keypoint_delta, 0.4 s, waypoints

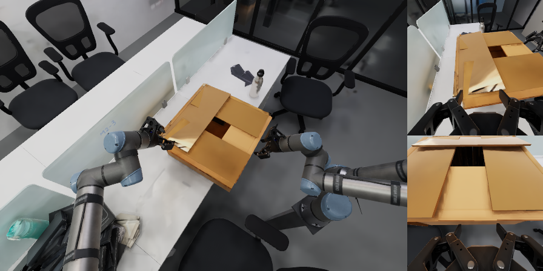R 301 932 459, -48 82 31, 53 0 85, 87. L -174 797 446, 42 76 49, 76 -1 -65, 87. Camera 1107, 0 87 50, 100 0 0

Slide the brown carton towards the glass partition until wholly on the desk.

R478500513498500497505501504 L500500500503500497496500503
